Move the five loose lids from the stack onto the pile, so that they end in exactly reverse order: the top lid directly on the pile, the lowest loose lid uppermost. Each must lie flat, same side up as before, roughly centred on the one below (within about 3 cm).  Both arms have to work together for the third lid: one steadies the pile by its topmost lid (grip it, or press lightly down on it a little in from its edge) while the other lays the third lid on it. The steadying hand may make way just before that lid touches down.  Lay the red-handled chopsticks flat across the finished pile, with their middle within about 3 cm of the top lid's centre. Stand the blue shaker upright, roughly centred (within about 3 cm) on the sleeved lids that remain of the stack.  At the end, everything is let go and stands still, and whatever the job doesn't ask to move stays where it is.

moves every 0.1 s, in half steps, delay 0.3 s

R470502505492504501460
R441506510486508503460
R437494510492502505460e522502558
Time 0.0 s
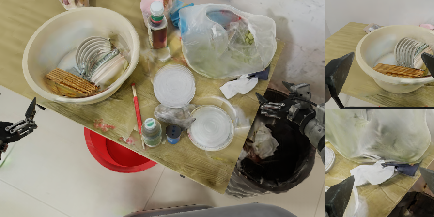C571 R580707342469558576592498540089e630664197 L410672323515528595599498485088e420681167

R437496510490502503460e547468578
R435504510486506501460
R419502510486504501470
R444500507492500501485e528474586
R445496511492500501500e514488585
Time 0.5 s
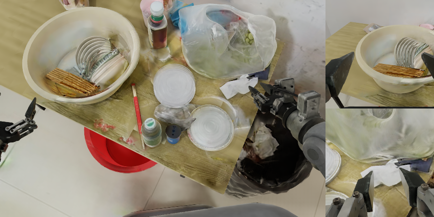C571 R569709343473565571595505532029e635665210 L410672323515528595599498485088e420681167

R439504510486506499500
R421500515486506503500
R445496513492502505500e489506577
R447496515492502503500e479516574
R443504513486508499500
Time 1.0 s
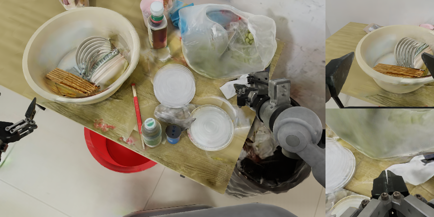C571 R554711345476573564596509526004e636666233 L410672323515528595599498485088e420681167

R419500516486506505500
R443496513492502505500e468512567
R449500513490504503500e470500571
R443504513486508501500
R421502515486508503500
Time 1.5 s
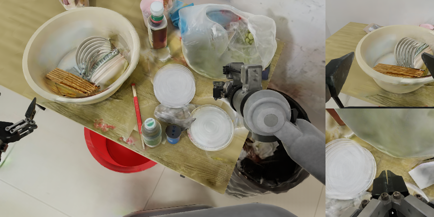C571 R539712347476579556597515519004e626675252 L410672323515528595599498485088e420681167

R447500511492504503500e466494563
R447500511490504503500e474480565
R447504515486506501500
R431502514486506503500
R451502511490506503500e465482555
